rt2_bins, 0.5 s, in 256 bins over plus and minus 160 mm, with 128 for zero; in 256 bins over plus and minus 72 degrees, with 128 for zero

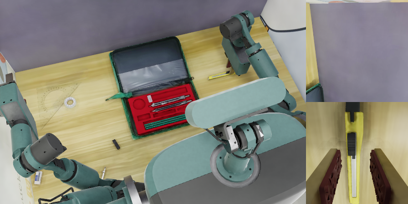R 467 -329 42, -1 0 -100, -100 7 1, 22. L 456 391 338, 94 0 -35, 35 0 94, 86. Camera -129 213 1196, 43 -16 -89, -35 -94 0

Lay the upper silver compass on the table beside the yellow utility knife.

0 116 209 149 128 128 128 207 128 128 128 128 128 128 0
